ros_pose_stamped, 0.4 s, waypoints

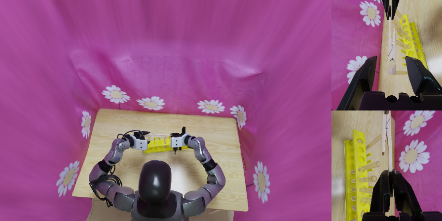R 348 -41 228, 44 73 -52, 75 3 67, 5. L 311 84 258, 50 -69 -52, -74 -3 -67, 44. Camera -97 -26 1172, 54 3 -84, 7 -100 1
right_pose: {position: {x: 0.3483, y: -0.0409, z: 0.2279}, orientation: {x: -0.498, y: -0.717, z: -0.486, w: 0.032}}
right_gripper: {position: 0.0049}
left_pose: {position: {x: 0.3112, y: 0.0837, z: 0.2584}, orientation: {x: 0.525, y: -0.696, z: 0.491, w: 0.010}}
left_gripper: {position: 0.0442}

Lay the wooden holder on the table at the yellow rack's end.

right_pose: {position: {x: 0.3484, y: -0.0408, z: 0.2286}, orientation: {x: -0.498, y: -0.717, z: -0.488, w: 0.031}}
right_gripper: {position: 0.0000}
left_pose: {position: {x: 0.3236, y: 0.0750, z: 0.2443}, orientation: {x: 0.526, y: -0.694, z: 0.492, w: 0.014}}
left_gripper: {position: 0.0361}
